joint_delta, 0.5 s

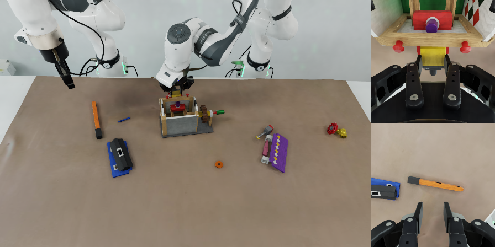R joints 3 -21 -4 -128 -1 106 61, 442 -413 252, -1 0 -100, -87 -49 0, 33. L joints -34 12 -18 -109 -8 113 -54, 350 -42 115, -24 -3 -97, 15 -99 0, 39. Camera 1073 -34 853, -60 3 -80, 2 100 3

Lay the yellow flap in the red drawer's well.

R500500500500500500500499 L500505500499503506500461
